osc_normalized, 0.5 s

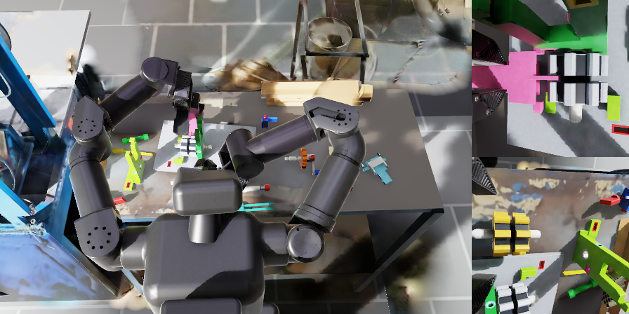R 304 58 92, 39 46 -80, 92 -11 38, 94. L 566 72 96, 27 -3 -96, 11 99 0, 30. Camera -323 -65 1276, 52 -1 -85, -2 -100 0

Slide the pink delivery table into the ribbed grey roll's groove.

[0.000, 0.000, 0.000, 0.000, 0.000, 0.000, -0.84, -0.005, -0.006, -0.009, 0.000, 0.000, 0.000, 0.70]
